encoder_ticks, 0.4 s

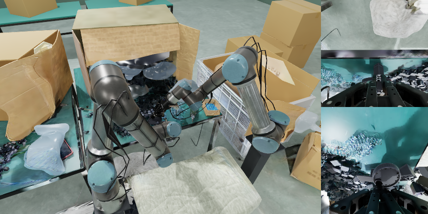R joints 121 -54 112 -180 -57 -41, 423 104 55, 10 70 -71, -99 14 0, 0. L joints -1 -75 141 -155 -42 -91, 327 100 54, 75 0 -66, 0 100 0, 15. Camera -512 412 1005, 70 -27 -66, -36 -93 0
3425,1430,3324,-1,1403,1579,0,2037,1192,3647,290,1571,1010,15

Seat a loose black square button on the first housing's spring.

3425,1430,3324,-1,1403,1579,0,2038,1199,3648,282,1571,1011,0
